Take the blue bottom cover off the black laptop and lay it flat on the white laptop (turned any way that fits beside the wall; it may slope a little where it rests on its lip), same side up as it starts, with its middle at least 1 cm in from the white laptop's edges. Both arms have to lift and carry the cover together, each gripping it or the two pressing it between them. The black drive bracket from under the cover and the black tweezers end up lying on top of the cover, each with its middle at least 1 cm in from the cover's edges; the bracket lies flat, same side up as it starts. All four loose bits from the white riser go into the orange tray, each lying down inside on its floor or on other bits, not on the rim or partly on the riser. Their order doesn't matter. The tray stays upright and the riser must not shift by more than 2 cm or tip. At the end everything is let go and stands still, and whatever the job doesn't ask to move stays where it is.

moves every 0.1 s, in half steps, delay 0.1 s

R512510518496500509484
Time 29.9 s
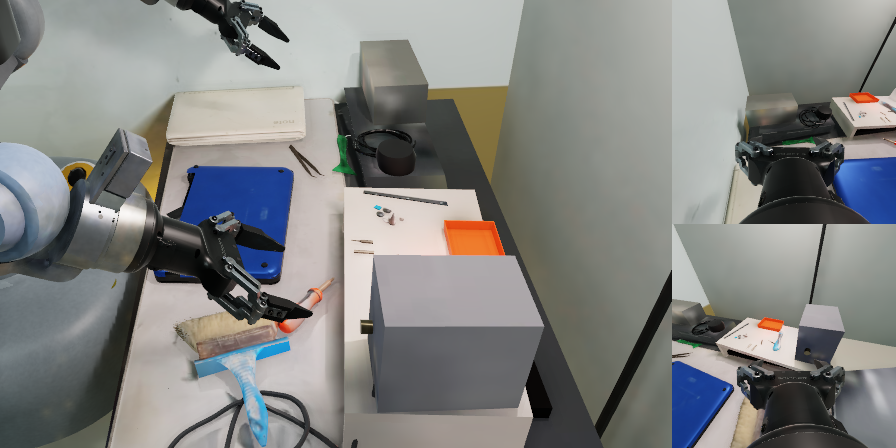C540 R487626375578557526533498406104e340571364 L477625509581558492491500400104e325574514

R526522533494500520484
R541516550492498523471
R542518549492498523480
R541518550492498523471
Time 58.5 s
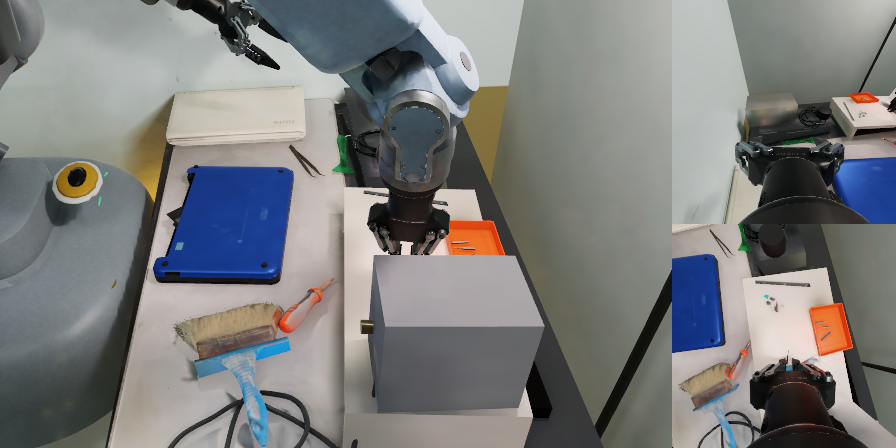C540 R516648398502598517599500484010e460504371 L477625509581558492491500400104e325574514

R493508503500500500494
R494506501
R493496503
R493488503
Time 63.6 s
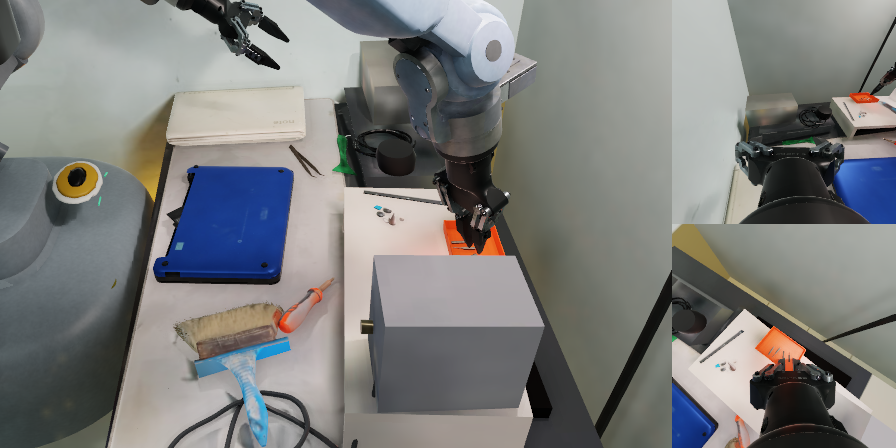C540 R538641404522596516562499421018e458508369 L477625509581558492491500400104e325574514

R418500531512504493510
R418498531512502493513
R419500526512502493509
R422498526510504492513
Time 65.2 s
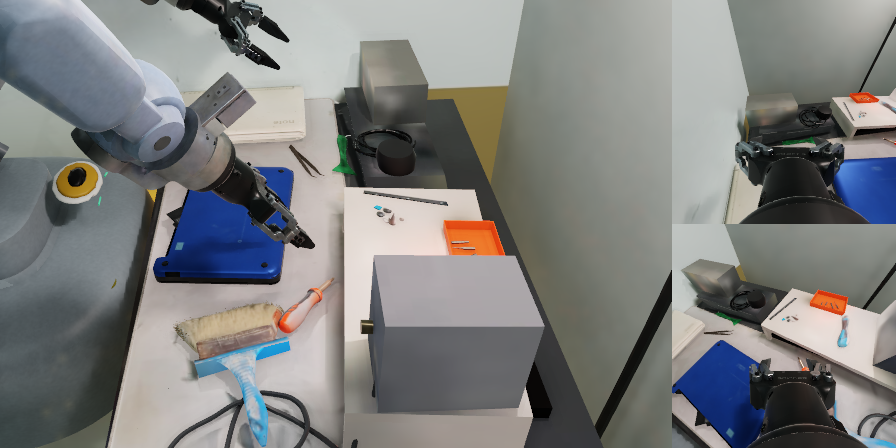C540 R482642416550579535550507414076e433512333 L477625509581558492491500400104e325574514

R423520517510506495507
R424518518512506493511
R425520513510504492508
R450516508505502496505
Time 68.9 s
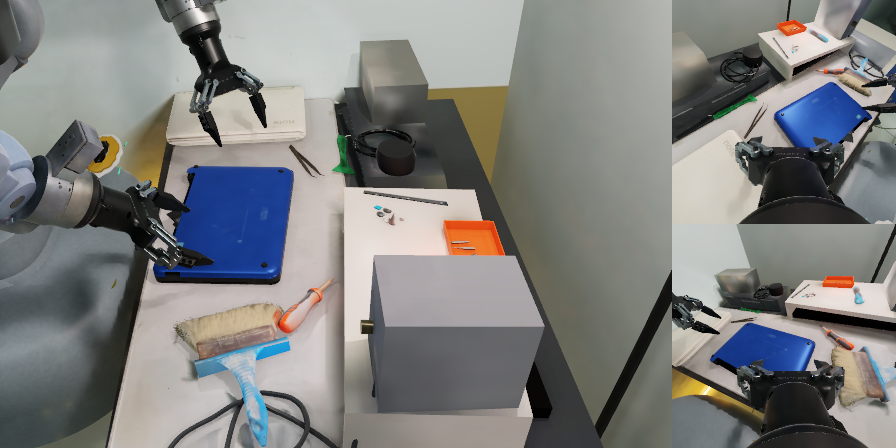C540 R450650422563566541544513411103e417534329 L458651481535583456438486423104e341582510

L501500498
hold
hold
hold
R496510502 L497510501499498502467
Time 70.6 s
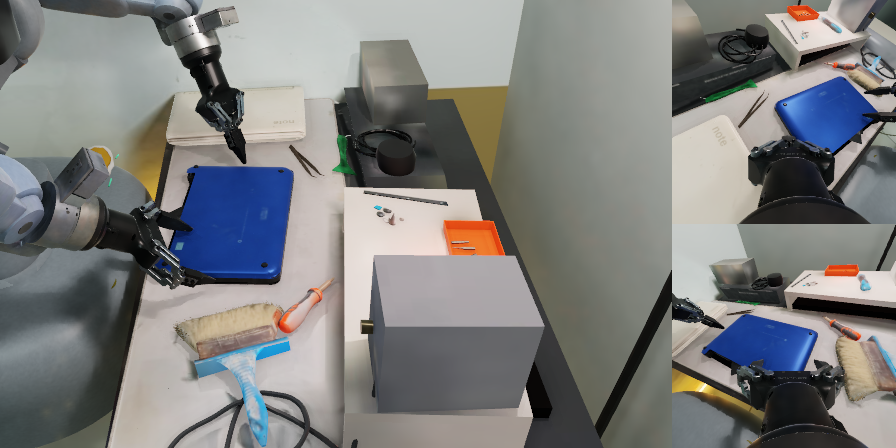C540 R449660423563566541544513411103e413543331 L457661480534583457445481419000e341582509

R500504514 L500502488
R500502514e487514501 L501500487e500498514
R500502514e484514502 L500500486501502498500e500498522
R500498519 L499500483501506498500
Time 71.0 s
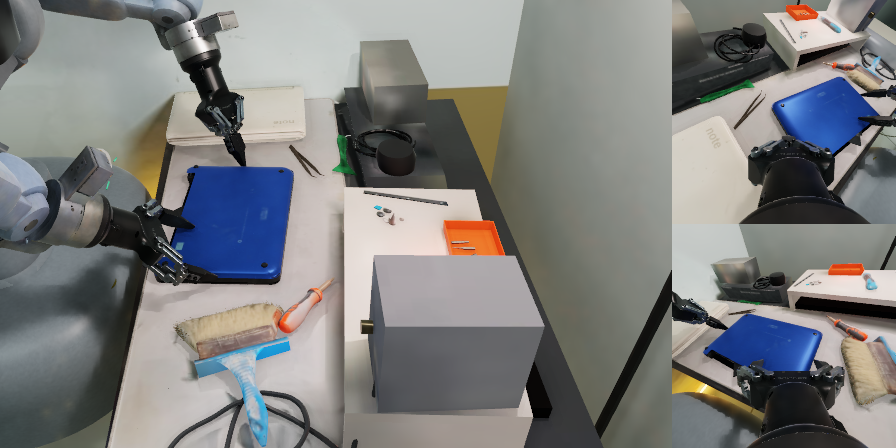C540 R450660426563566541544513411103e412545333 L457662478534583457445481419000e341582510

R499494523 L497496475501506498500
R498490532 L498494470499506497500
R497486541 L496492462499508497500
R497478538 L495484463497508498500
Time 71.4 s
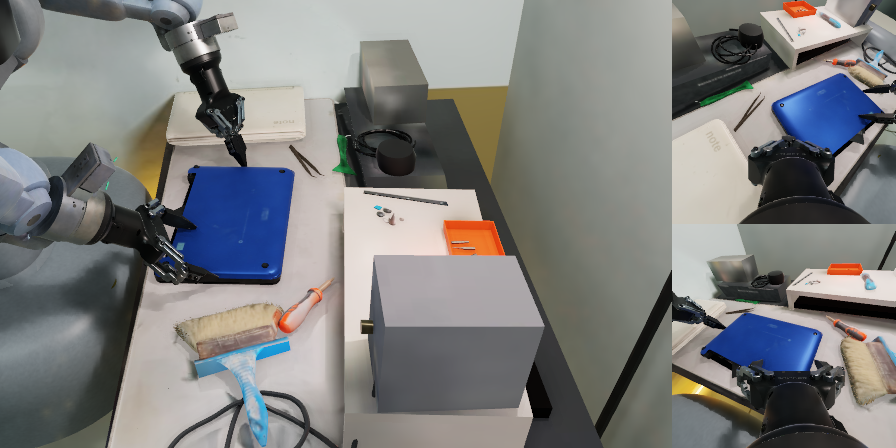C540 R450661426563567538543511410104e411546333 L458662478535585460443485419000e342582512

R497470538507496500500e492502497 L493478462495508497500e499496521
R495458537508496498500e488494490 L492466464495512497500e496496517
R493450536508496498500 L488460464497514498500
R493462536507496500500 L491468463494510498500
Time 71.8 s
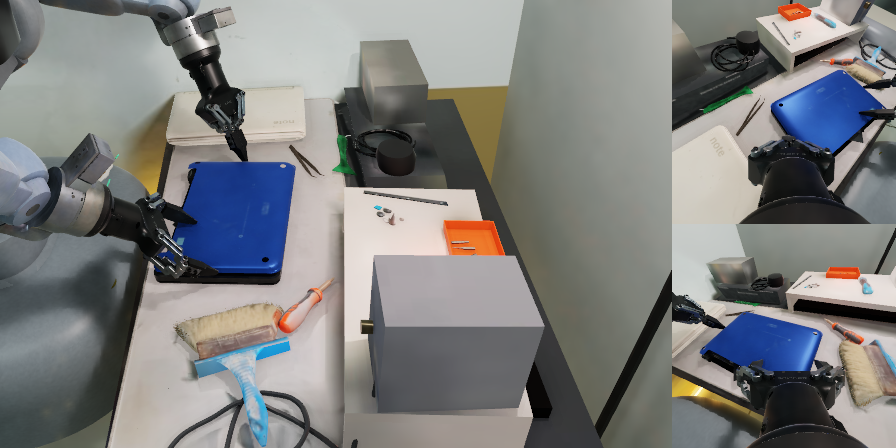C540 R450658426564567537542510410104e410545332 L458659478535585461439489421000e341582514

R497474538507496500500 L492482464491504499500
R497482538507496500500 L490492465490504501500
R498482537507496500500 L490492465492504502500e500500504
R498482537508494498500 L490492465492504502500
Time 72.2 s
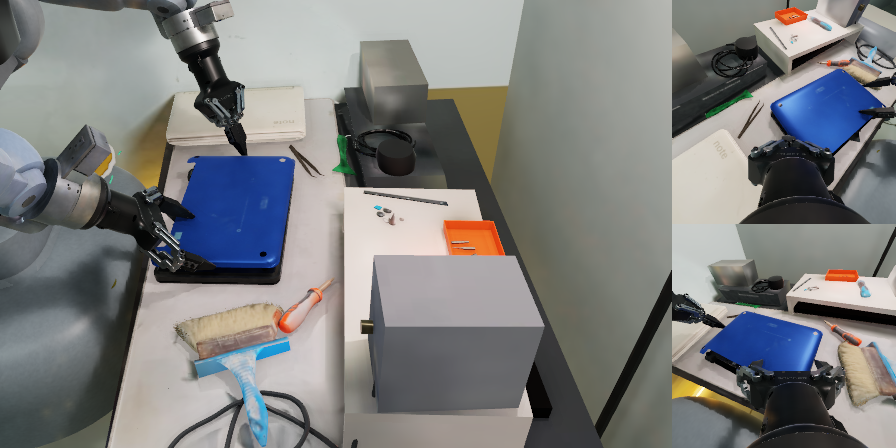C540 R450656426564568537542510410104e410544331 L458657478536585461438490422000e341582513

R498484537508494498500 L491492463492504502500
R498484537507496500500 L491492463490506501500
R496484536507496500500 L491492463490506501500e500500504
R497484538507496500500 L491492463492504502500
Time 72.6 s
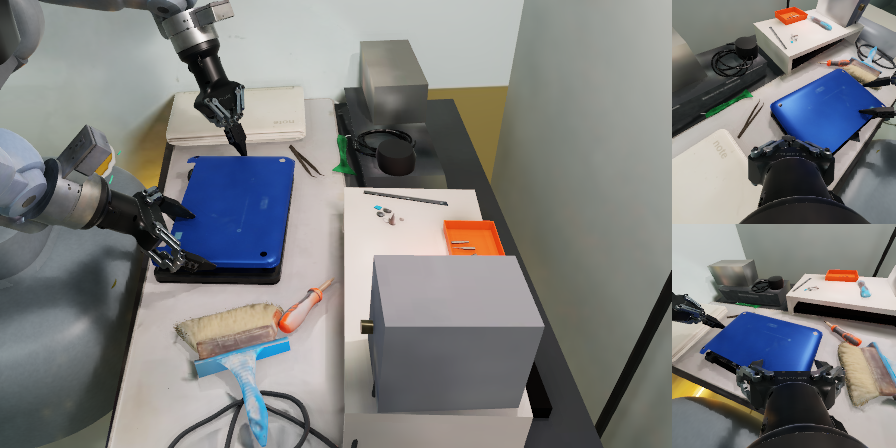C540 R450656426564568537542510410104e410544331 L458657478535585461438490422000e341582513

R497482538508494498500 L491492466493504500500
R497482538508494498500 L492490464493504500500
R497482538508494498500 L492490464492504502500
R495484537507496500500 L491492463492504502500
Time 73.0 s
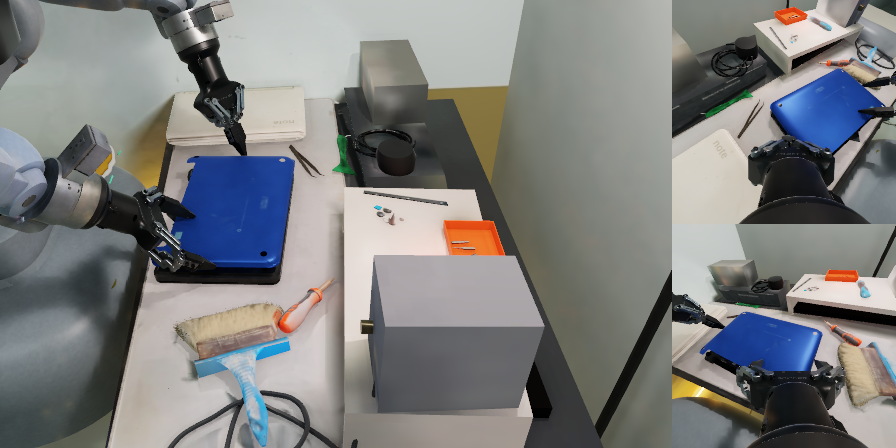C540 R450656426564568537542510410104e410544331 L458657478536585461438490422000e341582513

R495484537507496500500 L491492463490506501500e500500504
R495484537507494500500 L491492463490506501500e500500507
R495484537507494500500 L492492464493504500500
R495484537510494499500 L492492464493504500500
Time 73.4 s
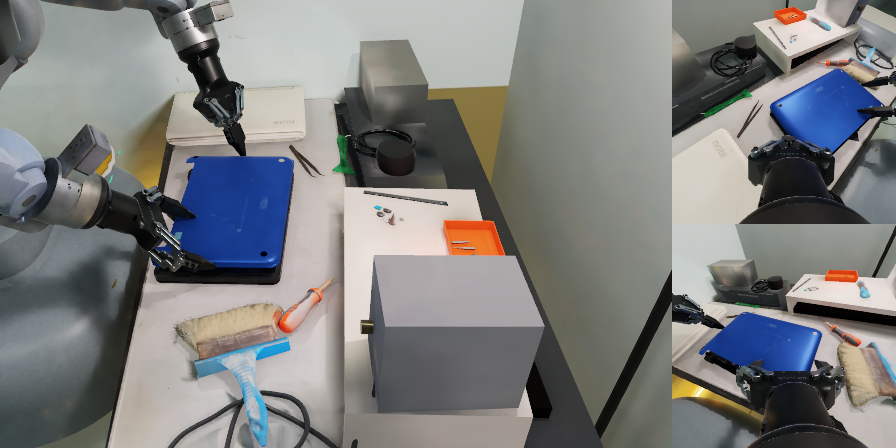C540 R450656426564568537542510410104e410543331 L458657478535585460438490422000e341582514

R499470554509486501500 L479476481502510501500
R504456572507478500500 L464460501510516499500
R511450586507472500500 L457452511512516500500e469490489
R507456595509468501500 L449460517512516503500
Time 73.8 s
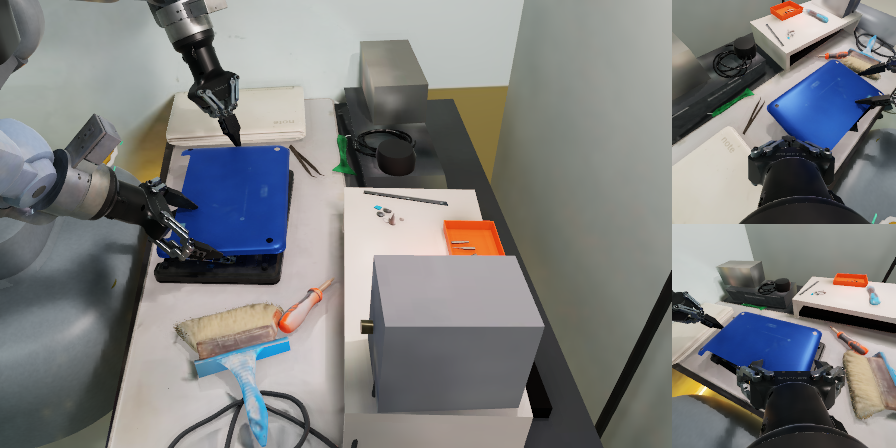C540 R452653430560568542549510413104e412541330 L454654483533588467434497425000e338581512

R504464579509476501500 L462470499505510503500
R500474585508474503500 L461482501504506505500
R497482600507466504500 L455488514505504508500
R503484609508462503500e531516530 L450490515502502508500
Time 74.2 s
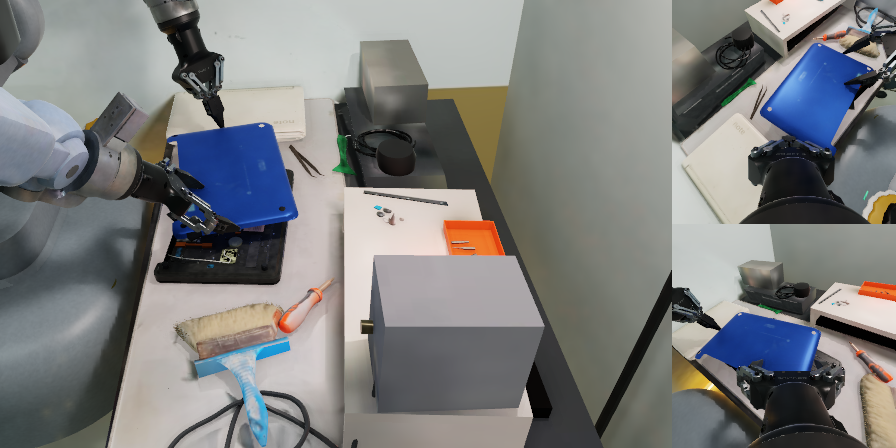C540 R455650440552569550562510422104e417539332 L446650491529593476431503428000e333579511

R502486608509464501500e529520533 L453490510500502507500
R498484610509466501500 L455490507498500506500
R490486611508464503500 L458488506500498504500
R488484611507464504500 L462488504498496503500
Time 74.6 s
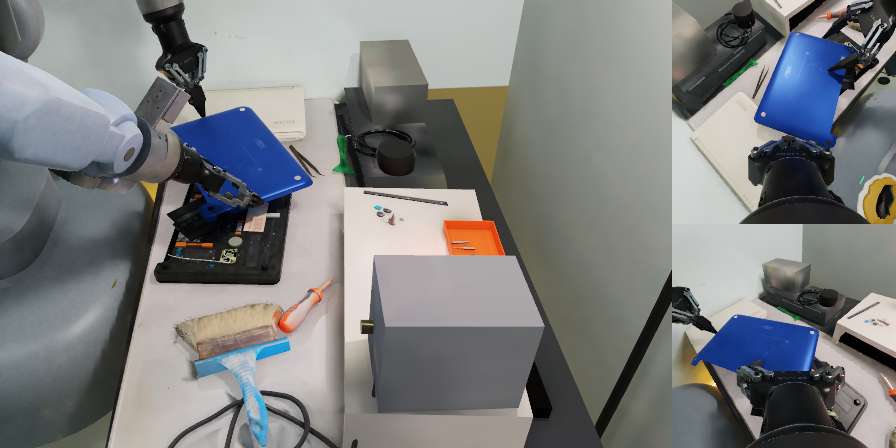C540 R460650453541569560577510436104e423541337 L437651500524595482432503427000e327576511

R484486609507464504500 L467488500496496500500
R482486610507464504500e536520552 L472488499497494498500
R477490606507466504500e533522552 L476488496498494496500
R473490604506468506500 L482486495496496495500
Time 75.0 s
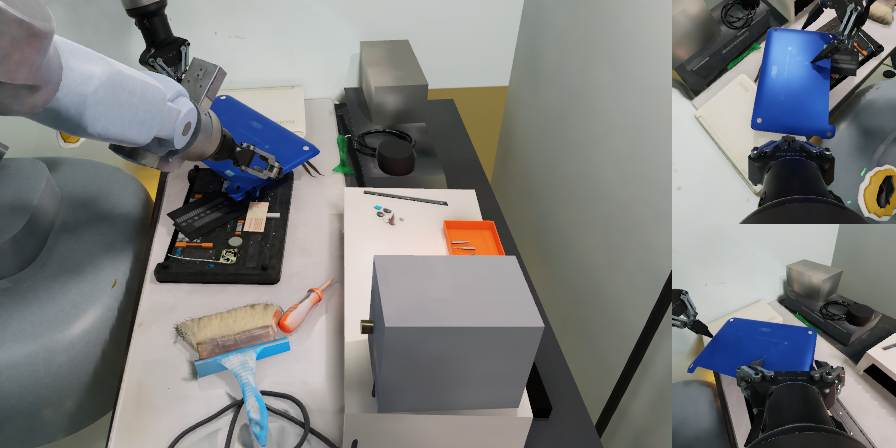C540 R464650468528569567588510453104e431543346 L428651506523596486436504423000e320572509

R467492603506466506500 L483486496497496493500
R465490601506464506500 L489486495498494492500
R460494598504466505500 L490486493495494492500
R458496594503466507500e528518568 L496486495497494491500
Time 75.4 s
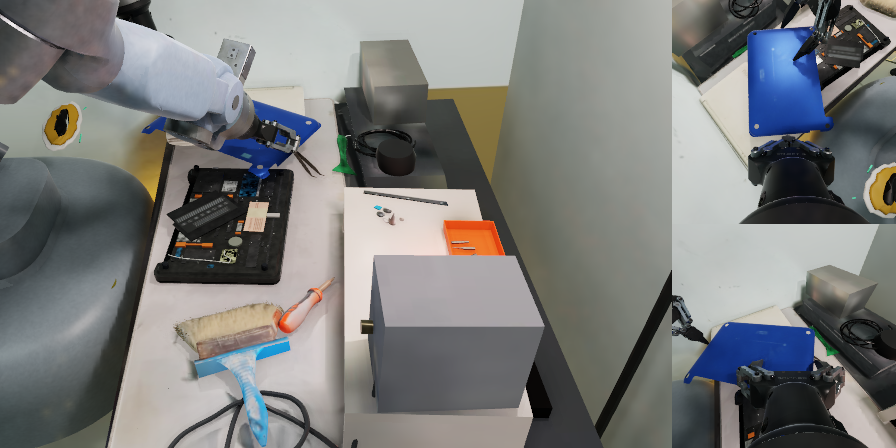C540 R467649483516569571595510469104e439544357 L422651510525596489440506420000e314567505

R452500593505466508500e524520570 L501486503499494490500
R453498591505468508500 L506484499499494490500e481482497
R450498589503468507500 L509484501499494490500e481482504
R446504587502468508500 L510488499499494490500
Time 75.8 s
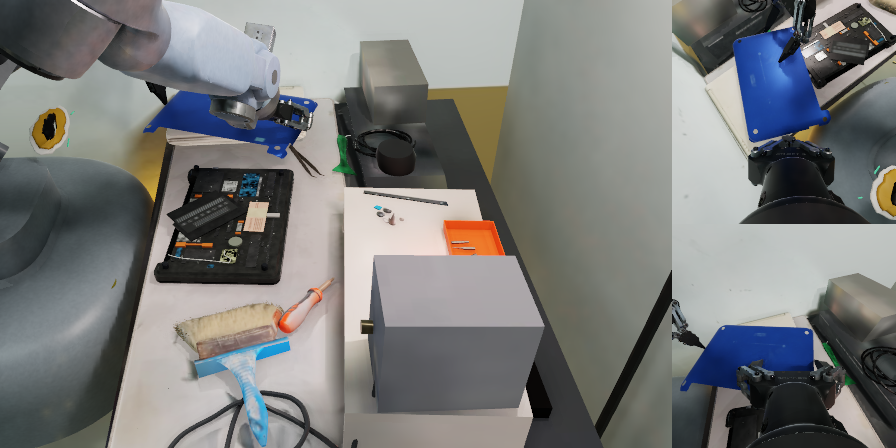C540 R468649497504568573599509486104e445546370 L418651513527596492446509417000e309563501

R444512583502468508500 L513494501500492488500
R443516580502468508500e504524586 L517496504501492487500
R440518578502468508500e496528588 L518500505500490488500e489488502
R440518566502474508500 L523500505500492488500e491492521
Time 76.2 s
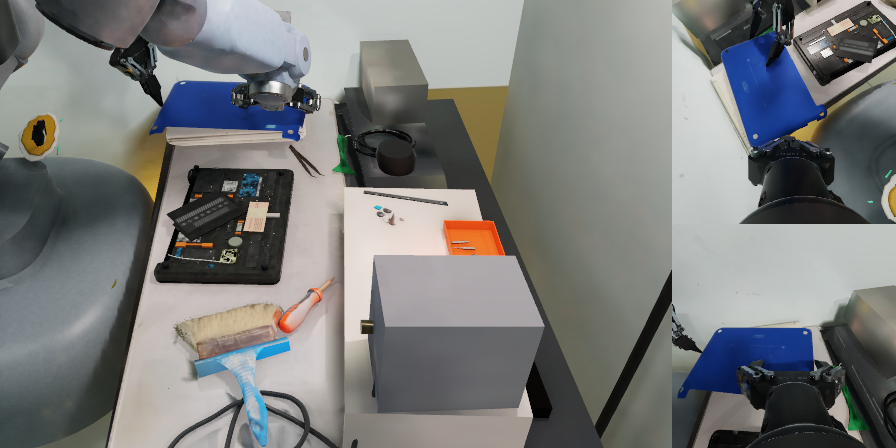C540 R468651510491569572600509503104e448548385 L416653515531595495452511413000e306560498

R441518555502478508500 L524500504502496489500
R441522533502484508500 L525502497499496490500
R441526517502488508500 L527502496498496492500
R442524508499490509500 L529500500500498493500e505504529
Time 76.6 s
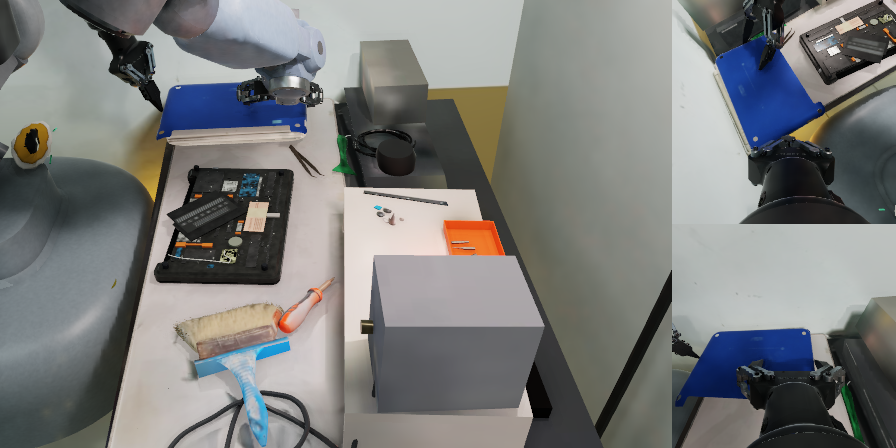C540 R467654518486568572599510511104e448550396 L415656515532594496457511411000e305559499

R446516510500492507500e482524510 L532496502501498491500e503504540
R460508514500492507500e482522512 L514496500498494492500
R473502516502492511500 L495498497495488492500
R486496517502492508500 L488496500496488495500
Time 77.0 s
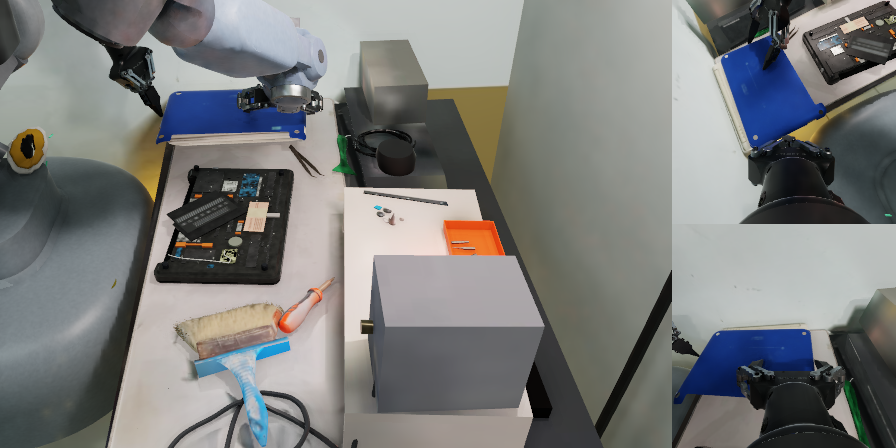C540 R467656517484568571599511512104e446553397 L414658515534594496461510408000e304558502

R499496513502496504500 L483494501497488498500e481478511
R507482507 L487480501499496497500e475472539
R508468505 L483468501503506499500
R502446504 L488452497504510500540
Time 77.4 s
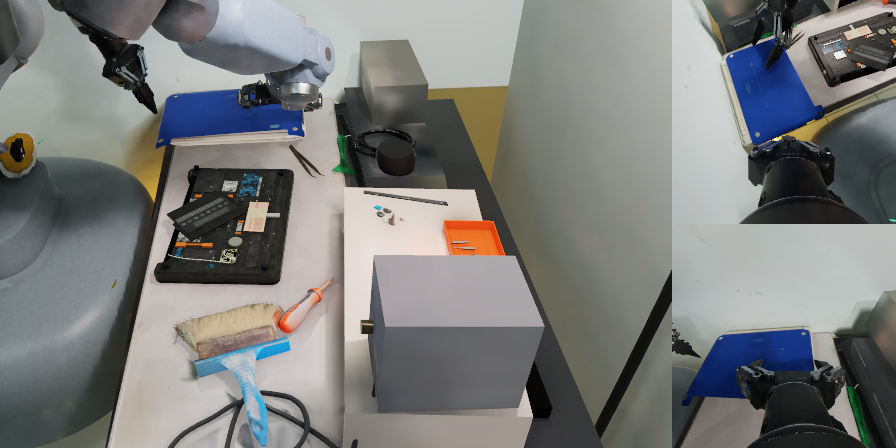C540 R466655519480567571598514515104e446553400 L412655515536593497466510406000e300554503

R495436504e509488460 L492442497504514500540
R491456506e500498474 L498462499503510499533e487476539
R491478511 L499486502501504498514e494488524
R492498505
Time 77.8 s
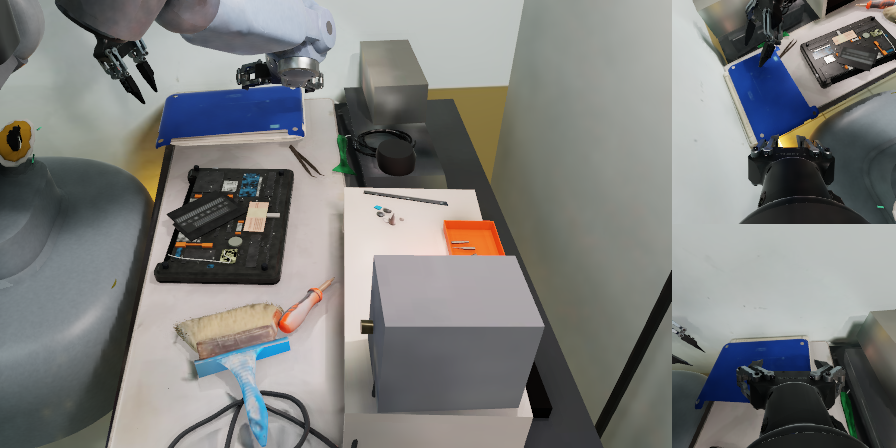C540 R466646519480567571598513515104e448550395 L411647515536593497460512409038e297549508

hold
hold
hold
R510504478493494493481
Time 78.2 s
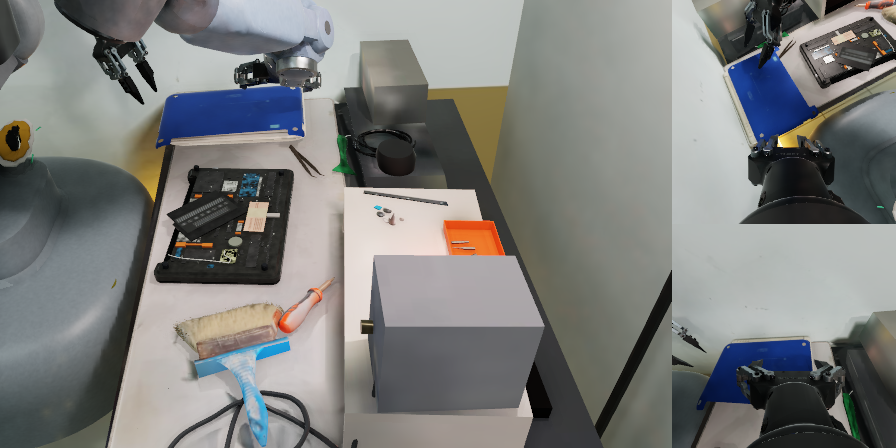C540 R466646519480567571598514515104e448550394 L411647515536593496460512409040e297549509

R520508454486488484481
R529508440484486480465
R527508439485484479475
R525508440484484477463
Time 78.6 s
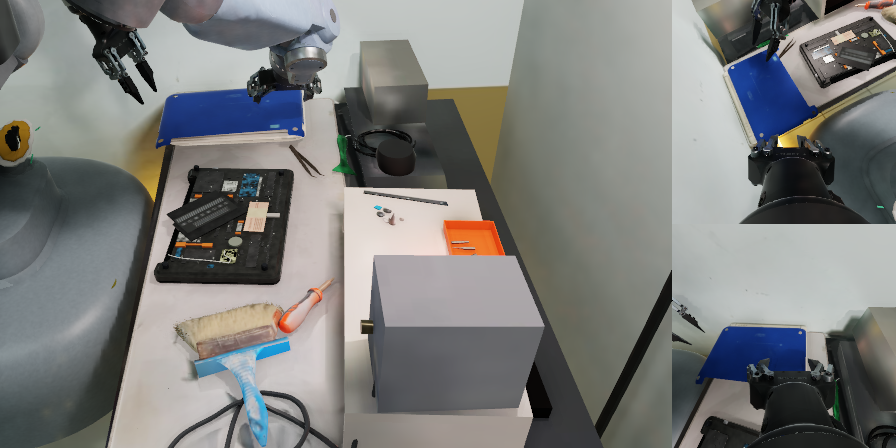C540 R470648510482575564597505522074e450546392 L411647515536593496460512409040e297549509

R526510441483486479475e509482475
R525514443484484480468e504488479
R522516448486486481480
R512512467490492489488
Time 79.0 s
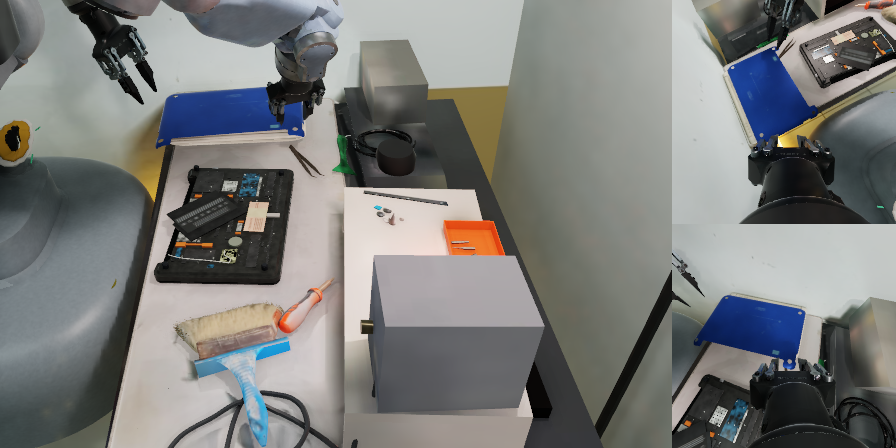C540 R476651498488584553594493532035e452542388 L411647515536593496460512409040e297549509

R509516475494494491500
R511522472494492491500
R513522468492492490500
R511514479494496494500
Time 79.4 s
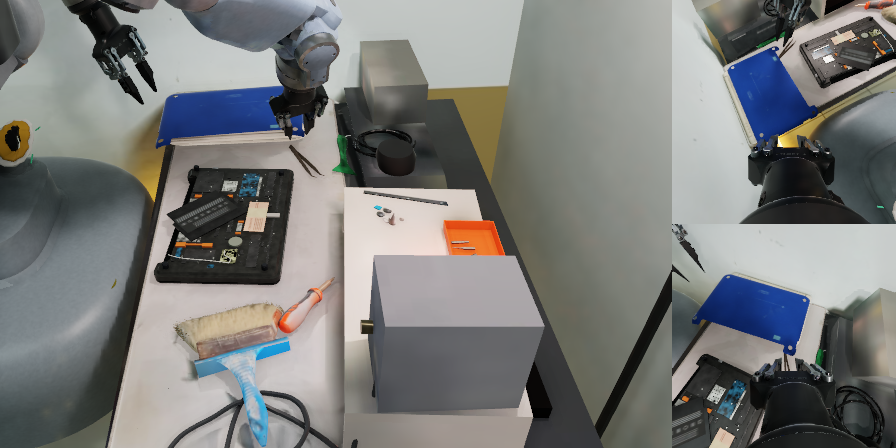C540 R478655492492588547592488538028e453541387 L411647515536593496460512409040e297549509

R508512484496496495500e494510494
R508514484496496495500e492512495
R504514486497498498500
R505510489498498496500
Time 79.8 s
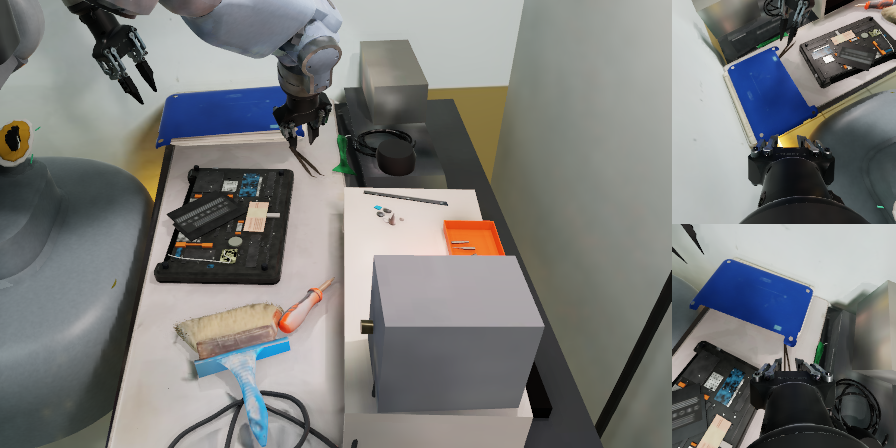C540 R480657489494589544590486541028e452541386 L411647515536593496460512409040e297549509

R503510488498498496500
R502510489498498496500
R502512489497498498500
R500508493
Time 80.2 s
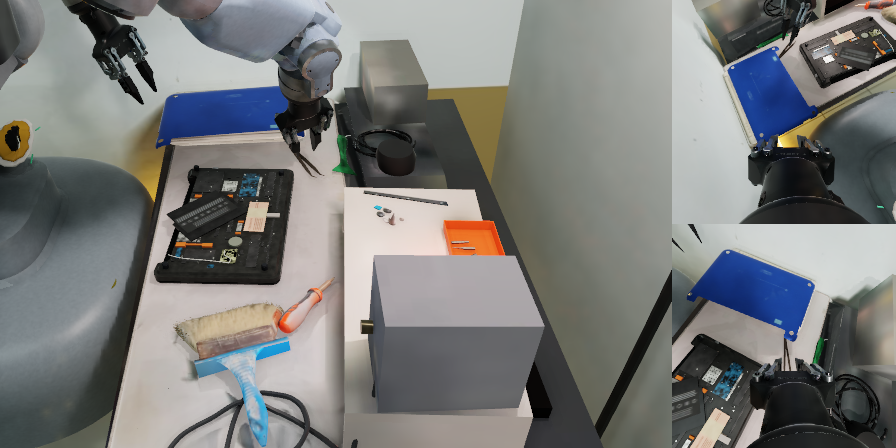C540 R481659486496590543589484542028e452541386 L411647515536593496460512409040e297549509

R499504497
hold
hold
R496500502
hold
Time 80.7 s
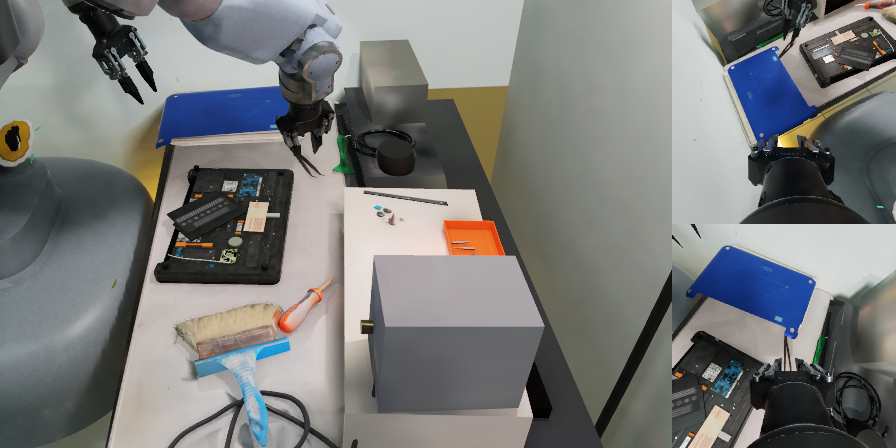C540 R481660486496591542589484542028e452542386 L411647515536593496460512409040e297549509

hold
R495512511500498500500
R489524521
R490526515
R499522502
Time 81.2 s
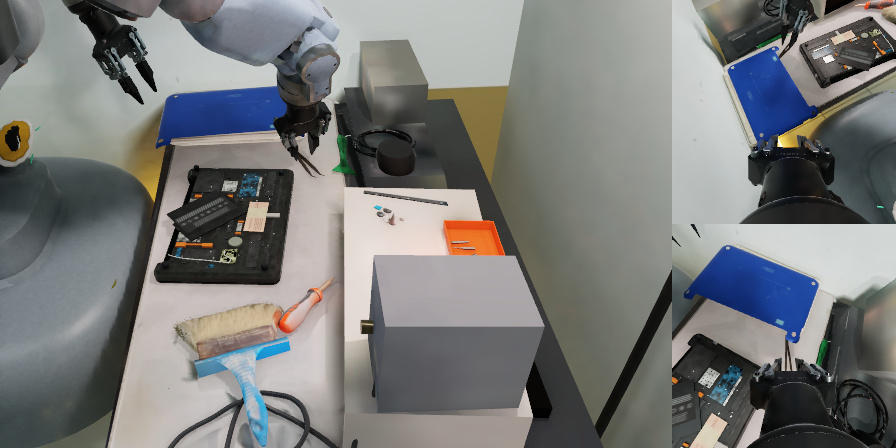C540 R479662488495591542589485544028e452543389 L411647515536593496460512409040e297549509

R507514497
R503510499
R500506500501500498472e491514499
R499506497498500499472e489516495
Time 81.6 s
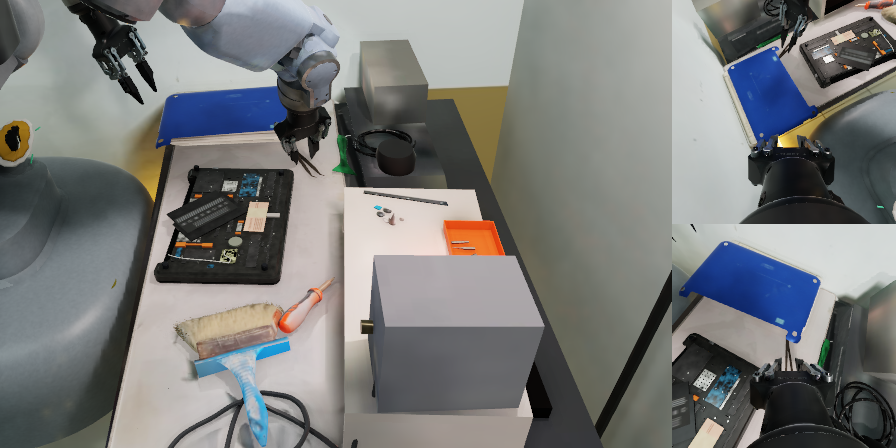C540 R480665489496591542588484544023e451545390 L411647515536593496460512409040e297549509

R499506494499500502482
R502502497500502500495
R510500485500502500495
R515498474500500500495
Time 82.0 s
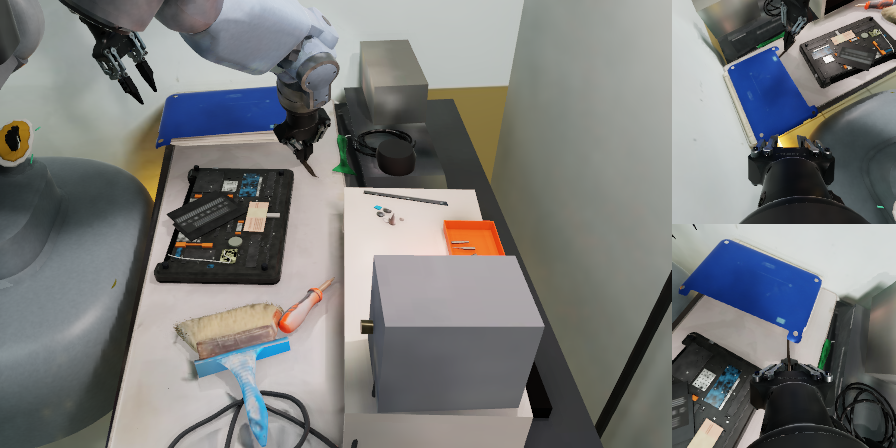C540 R480665489495591542588484544006e450546389 L411647515536593496460512409040e297549509

R522496462
R525494461
R521490468
R515486474
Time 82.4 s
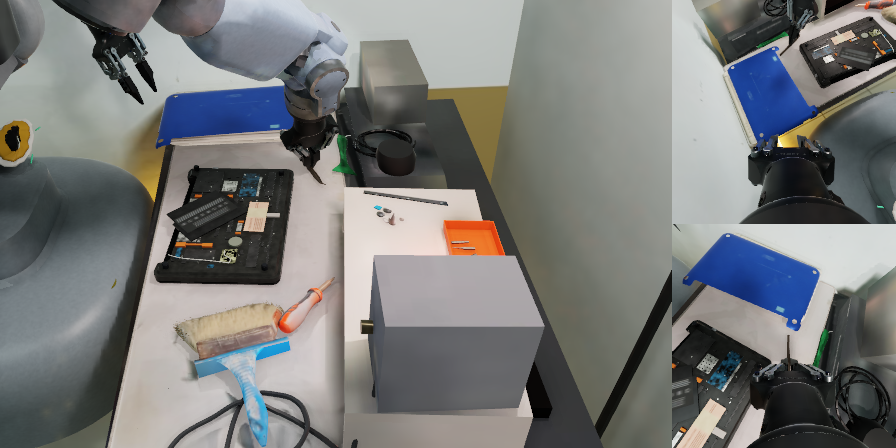C540 R483664482495591542588484544006e450545386 L411647515536593496460512409040e297549509

R509462487
R503438495
R502452504e499490476
R500480507e495504490
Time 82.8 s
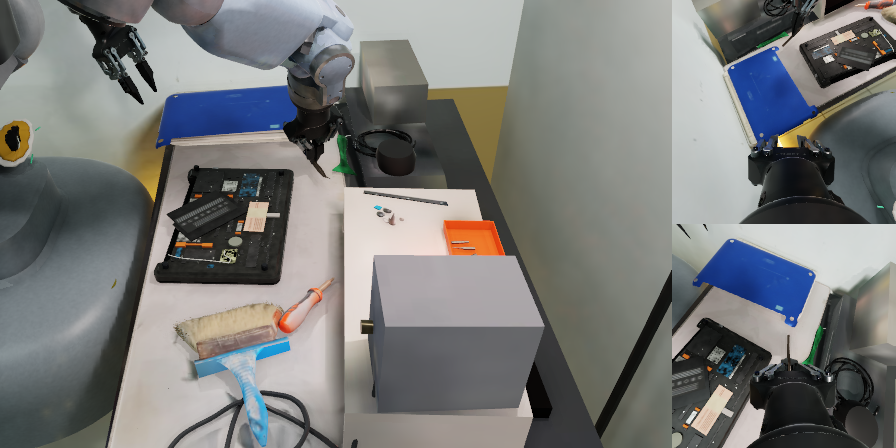C540 R485657479496591541588484544006e451541381 L411647515536593496460512409040e297549509

hold
hold
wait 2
R489482517
R478468534
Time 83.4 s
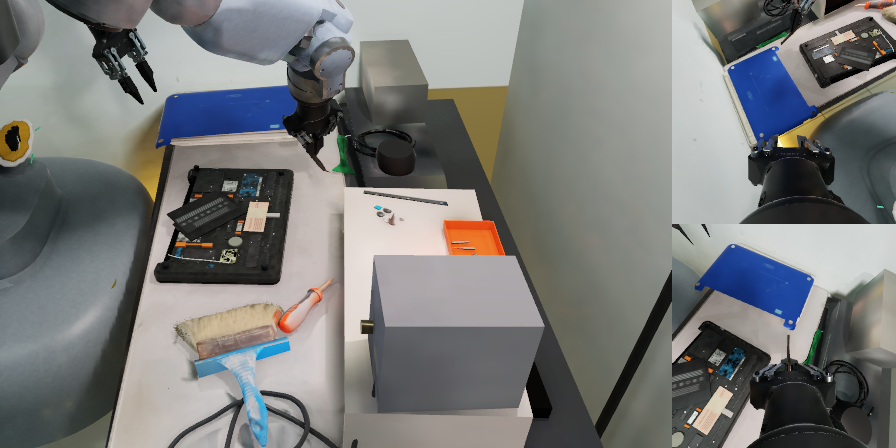C540 R484656480496591542588484544006e451541380 L411647515536593496460512409040e297549509

R467460555
R463462562503500499495
R459474567504504498495
R459486567507506497495
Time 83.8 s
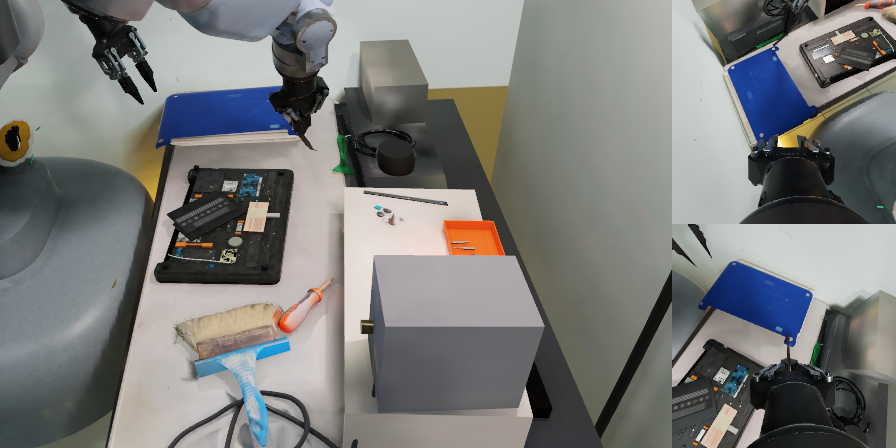C540 R479650489497591542589484542006e452541382 L411647515536593496460512409040e297549509

R452496567507504497495e483536522
R453498565506506499495
R453496569506506499495
R457496567507506497495
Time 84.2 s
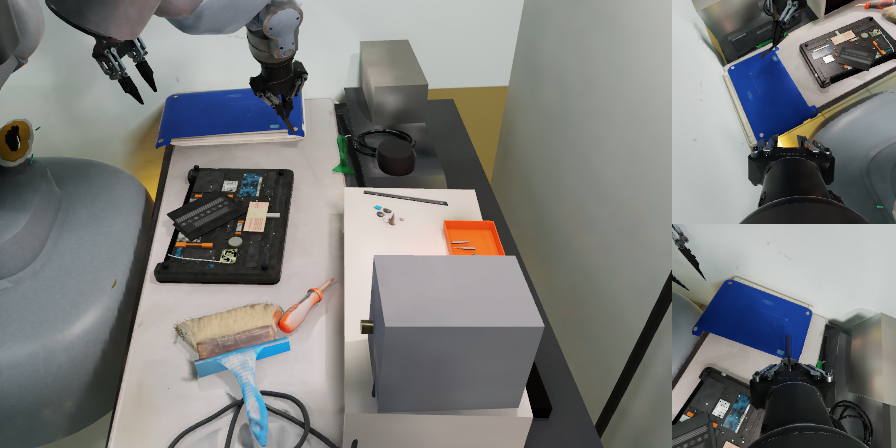C540 R471649501501590545591481538006e449547386 L411647515536593496460512409040e297549509

R473498542
R479516529
R488530526
R484530525
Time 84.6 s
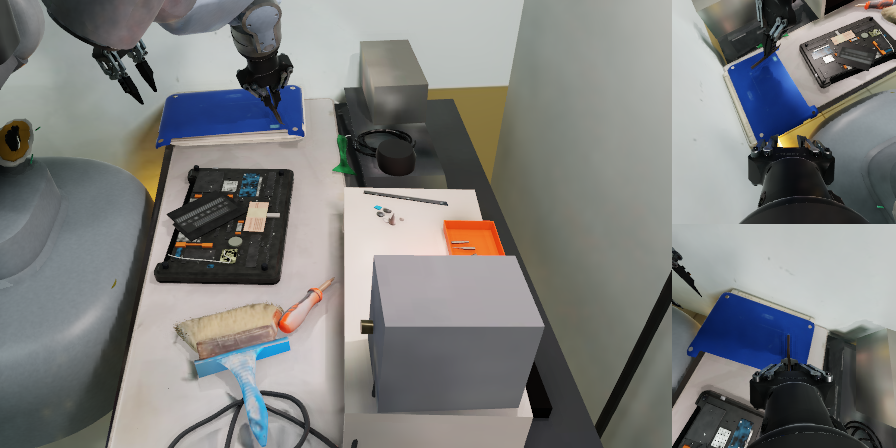C540 R466650509502588547591479535006e447551391 L411647515536593496460512409040e297549509

R493520510
R501510503
R501504503500500500520
R498502503500500500520
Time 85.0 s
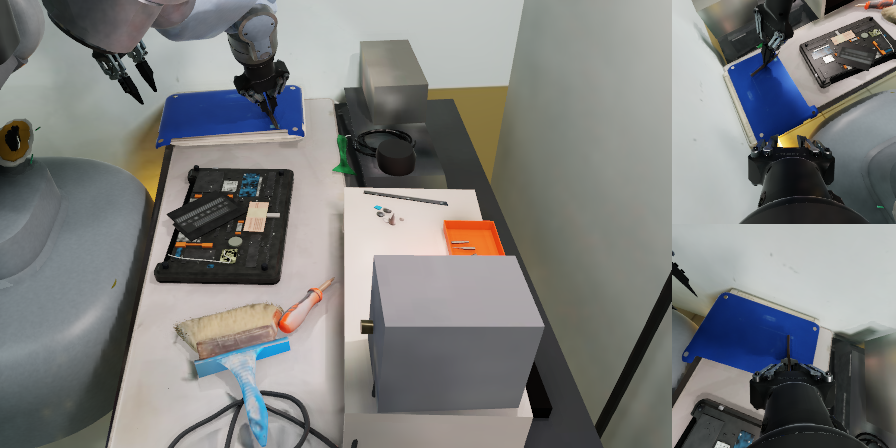C540 R464654511502588547591479535007e446553394 L411647515536593496460512409040e297549509

R499500502501500498516
R496504500500500500505
R497506498
R499504497
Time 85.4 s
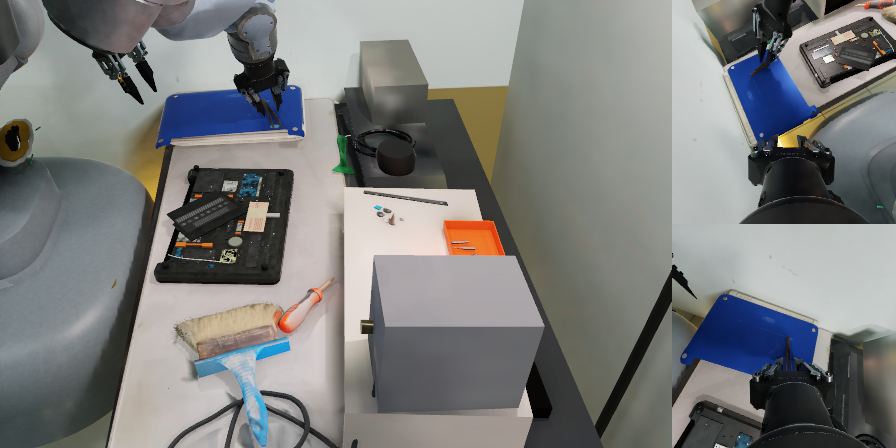C540 R464653512503588547591478535024e446553394 L411647515536593496460512409040e297549509

R498504496
R499476494
R498448492
R503454499
R501478506
hold
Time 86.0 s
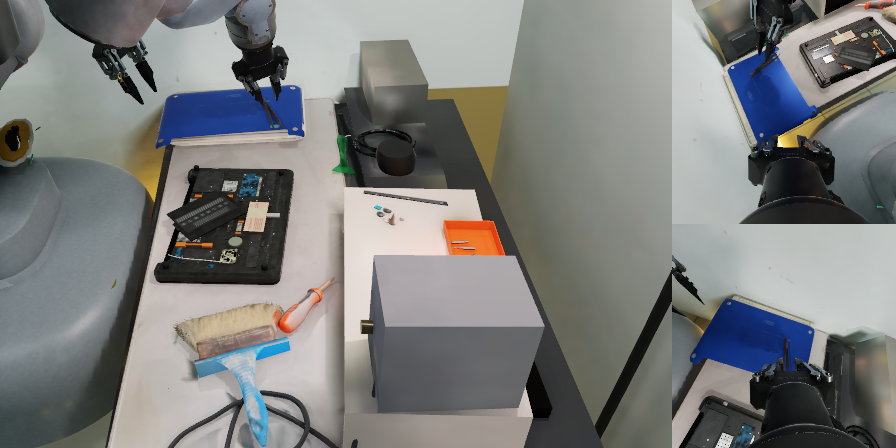C540 R464647511503588547591479535024e447551391 L411647515536593496460512409040e297549509

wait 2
R492502476502512501507
R484502451502524504507
R474504438503528507513
R471498445506528506509
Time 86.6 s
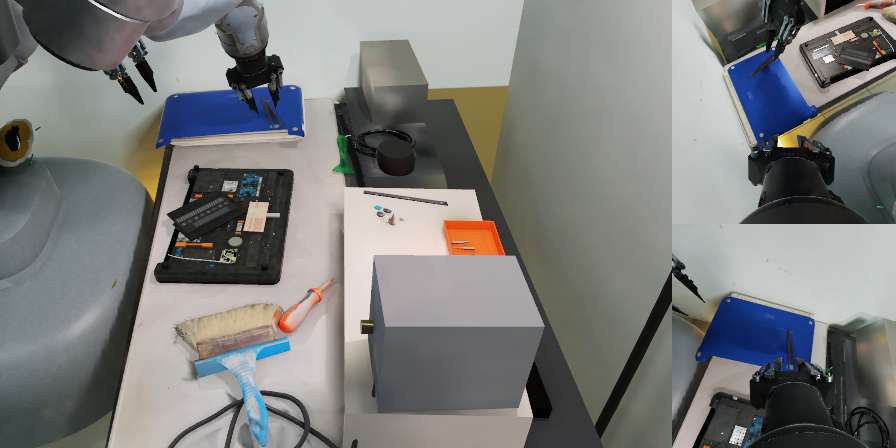C540 R463648503507588546595480524031e444552384 L411647515536593496460512409040e297549509

R472498444506530506513
R475500439502528504509e517456451
R478500438501526503513e505470451
R477500440502526504509
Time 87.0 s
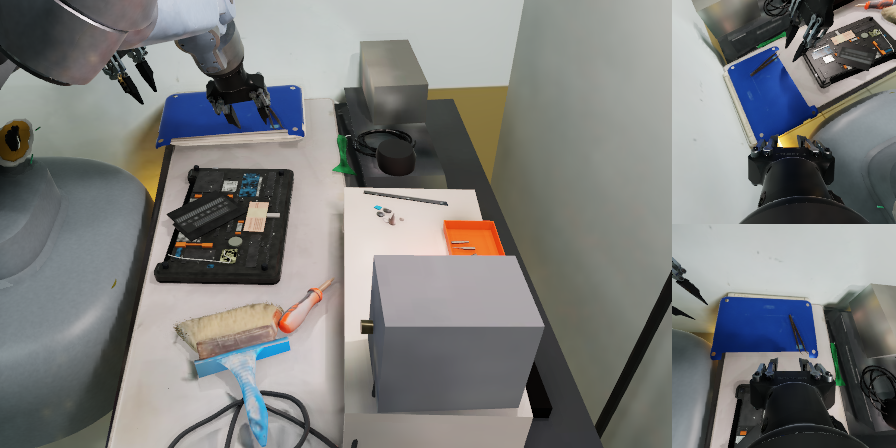C540 R458648491513587547599484501046e443550372 L411647515536593496460512409040e297549509

R474502440504528505513
R471502438503530507509e465506444
R471500441503530507512e469500449
R475500443504528505508
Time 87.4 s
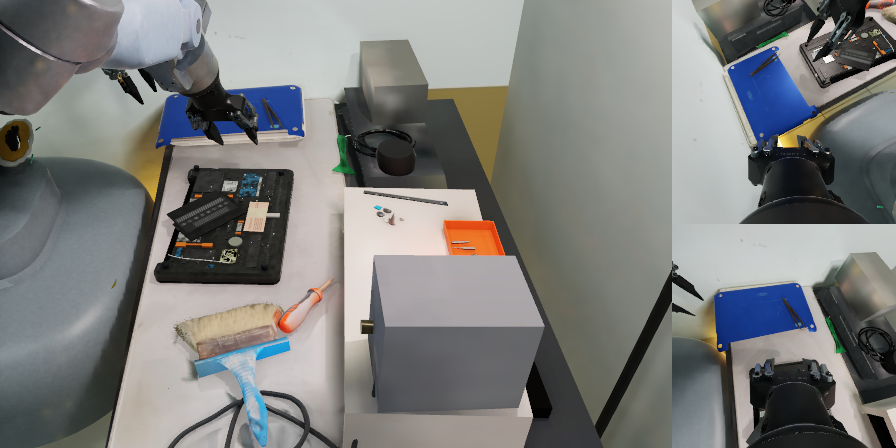C540 R454649478520587544597488480060e437550360 L411647515536593496460512409040e297549509

R474502440504528505513
R476500442504530505509
R476500442504530505513e472490458
R473500442503530507509e480480461
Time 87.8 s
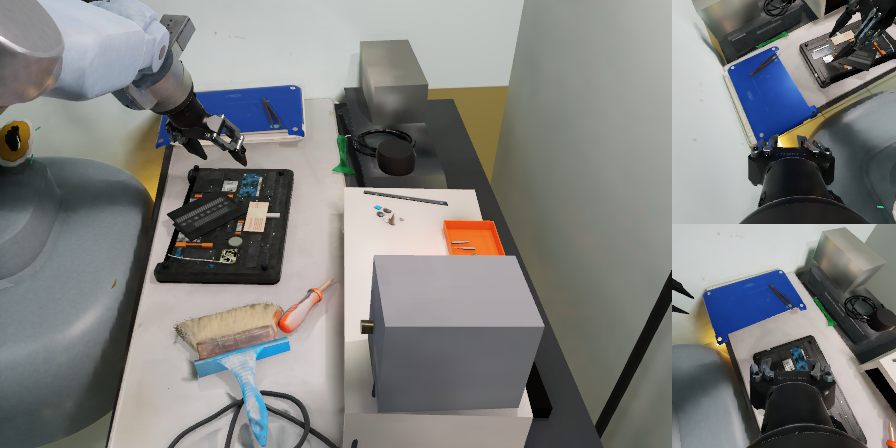C540 R450650466526587541591492459074e428551350 L411647515536593496460512409040e297549509

R478504438502530504513
R478506443504530505509
R482506465502518504506e487490480
R491506473503514502500e499488487
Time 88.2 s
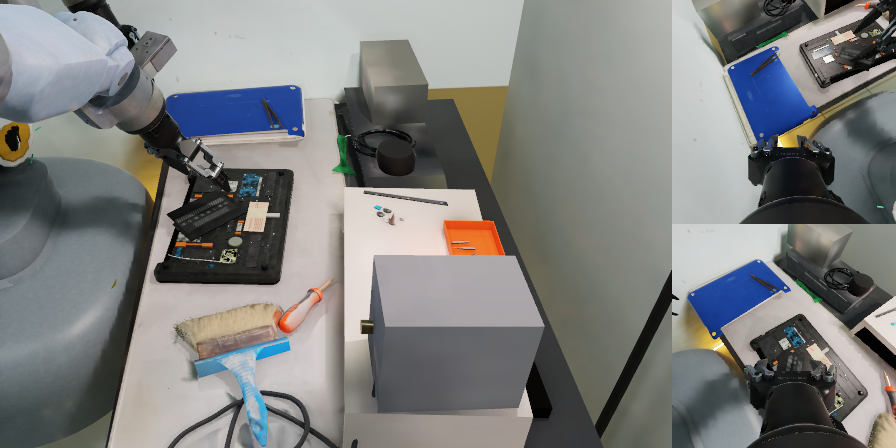C540 R445651454530588537581496442088e422549342 L411647515536593496460512409040e297549509

R493510470502514501500
R489518462501516503500
R490512479501510503500
R493510481501508503500
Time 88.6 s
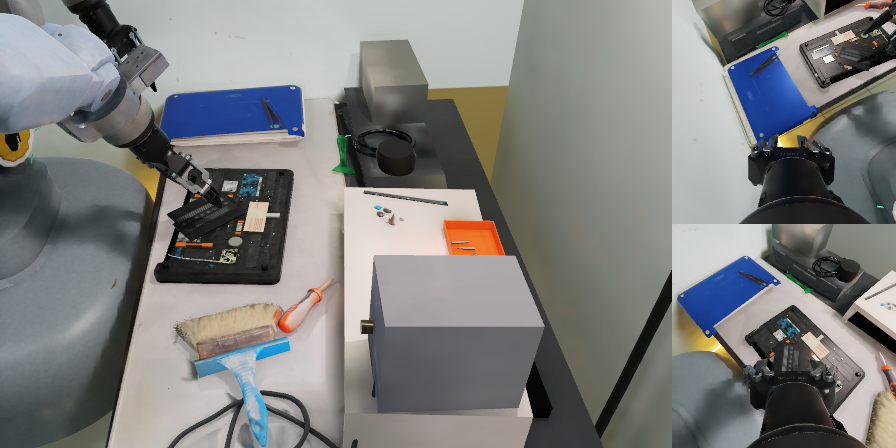C540 R444653448532588535575498434089e420548340 L411647515536593496460512409040e297549509

R498508484500508500500
R496508483500508500500
R497508486502508501500
R500508486500508500500
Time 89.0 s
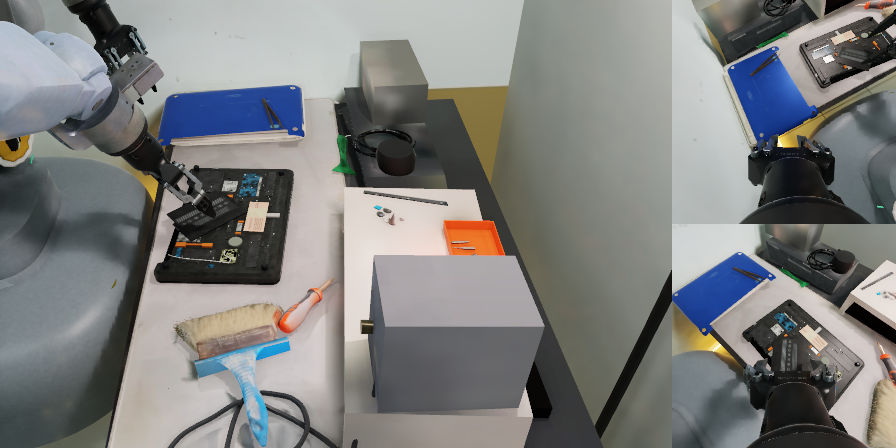C540 R442655446533588534572500431089e418548338 L411647515536593496460512409040e297549509

R500508486500508500500e501498498
R499508487500506500500e499496497
R502506489
R504502493
